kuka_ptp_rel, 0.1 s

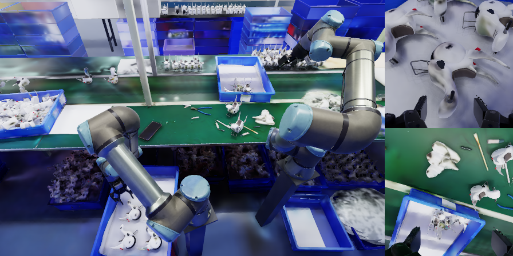R joints 45 -127 112 -96 -70 -40, 374 -364 425, 48 1 -88, 1 100 1, 87. L joints 117 -31 103 -132 -86 11, 316 633 -252, -49 -16 -86, -28 96 -3, 62. Camera -342 450 927, 66 -26 -71, -37 -93 0

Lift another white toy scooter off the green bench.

R: PTP_REL {A1 1.44, A2 0.76, A3 0.21, A4 -0.32, A5 -0.96, A6 3.00}
L: GRIP(61.8)
